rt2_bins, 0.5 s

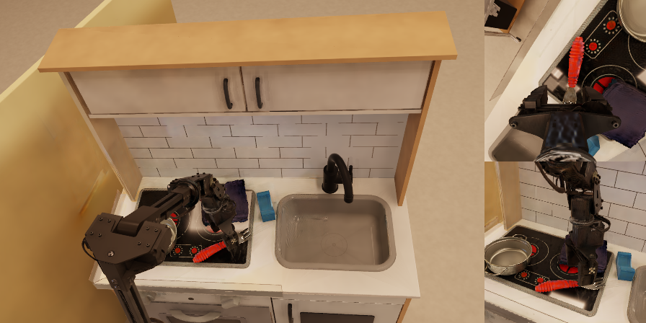R 261 -65 55, -11 -12 -99, 76 63 -16, 53. Camera -196 -253 884, 61 16 -78, 11 -99 -12

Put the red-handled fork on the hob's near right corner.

0 127 128 146 127 129 127 2
